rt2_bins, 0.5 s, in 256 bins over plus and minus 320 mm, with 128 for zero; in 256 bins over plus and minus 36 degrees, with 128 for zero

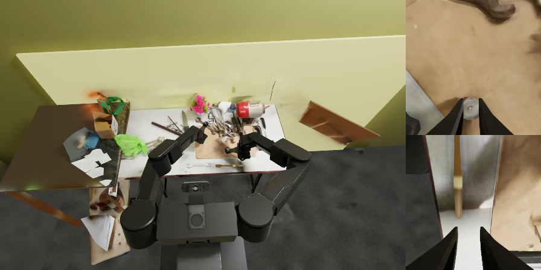R 445 -263 77, 0 0 -100, 100 -1 0, 25. L 616 -24 29, 26 -19 -95, -59 -81 0, 16. Camera -195 -30 1263, 57 0 -82, -4 -100 -2

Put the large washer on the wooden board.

0 128 128 128 128 128 128 191 126 128 124 128 128 128 226
